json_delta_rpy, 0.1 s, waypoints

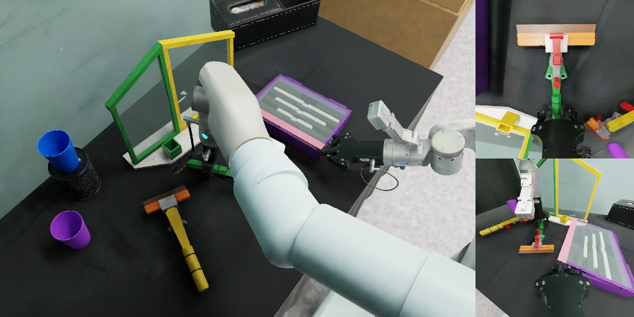R 375 -84 59, 85 38 -36, 40 -92 -2, 0. L 560 90 20, 9 3 -100, -45 90 -1, 22. Camera 213 419 840, 33 -40 -86, -78 -63 0

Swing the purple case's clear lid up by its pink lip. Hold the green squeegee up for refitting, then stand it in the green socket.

{"right": {"position": {"x": 1.7, "y": -14.3, "z": 28.3}, "rotation": {"roll": -1.0, "pitch": -1.2, "yaw": -0.7}}, "left": {"position": {"x": -0.1, "y": 0.9, "z": -1.0}, "rotation": {"roll": 0.5, "pitch": 0.4, "yaw": 0.0}, "grip": 0.00}}
